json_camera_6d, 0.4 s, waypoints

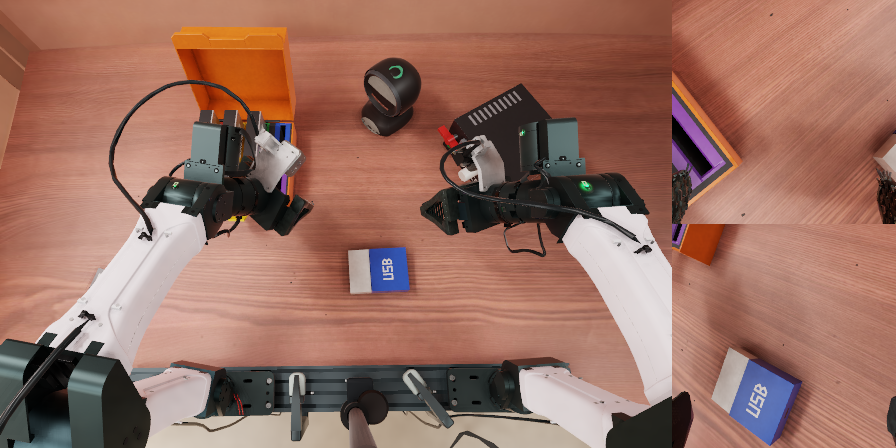R 181 -31 662, -53 0 85, 82 -24 52, 91. L -82 -52 702, 51 -9 86, 72 59 -36, 91. Camera 787, -2 -31 -95
{"right": {"position": [0.181, -0.031, 0.662], "rotation": [-0.198, -0.972, -0.128, 0.823, -0.235, 0.517], "gripper": 0.091}, "left": {"position": [-0.082, -0.052, 0.702], "rotation": [0.475, -0.801, -0.365, 0.718, 0.593, -0.365], "gripper": 0.091}}

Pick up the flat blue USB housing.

{"right": {"position": [0.139, 0.027, 0.686], "rotation": [-0.596, -0.613, -0.519, 0.333, -0.776, 0.535], "gripper": 0.091}, "left": {"position": [-0.009, 0.044, 0.680], "rotation": [0.547, -0.378, -0.747, 0.141, 0.921, -0.363], "gripper": 0.091}}
